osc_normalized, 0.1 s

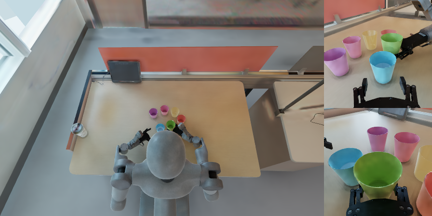R 429 -39 50, 58 76 -29, 80 -61 0, 61. L 361 117 81, 60 -77 -23, -79 -62 -1, 70. Camera -105 16 1366, 48 2 -88, 3 -100 0

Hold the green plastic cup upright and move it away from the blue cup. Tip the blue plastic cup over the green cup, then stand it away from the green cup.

[0.000, 0.000, 0.000, 0.000, 0.000, 0.000, 0.44, 0.000, 0.005, -0.031, 0.000, -0.007, -0.010, -1.00]
